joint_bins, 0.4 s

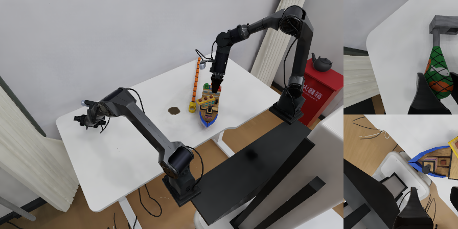R joints 28 105 -64 31 62 -30, 232 -74 243, -30 37 -88, 57 -67 -47, 50. L joints 19 148 -94 23 -1 25, 547 473 56, 60 19 -78, -36 -80 -47, 35. Camera -257 508 932, 53 -37 -77, -57 -82 0

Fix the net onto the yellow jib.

129 160 109 172 124 115 103 128 118 161 196 88 88 0
